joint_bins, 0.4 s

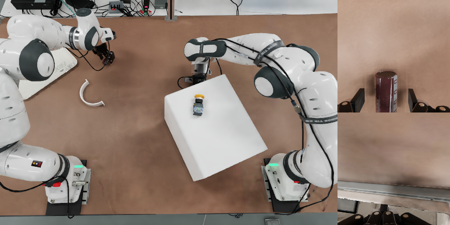R joints 32 55 2 -82 30 83 12, 314 -131 29, -88 3 -47, 7 -98 -20, 0. L joints -12 39 0 -103 1 142 13, 641 400 11, -1 0 -100, -42 -91 1, 65. Camera -95 27 1024, 36 0 -93, -1 -100 -1

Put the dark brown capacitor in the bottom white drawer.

133 103 126 100 126 174 111 0 128 128 128 128 128 128 128 0
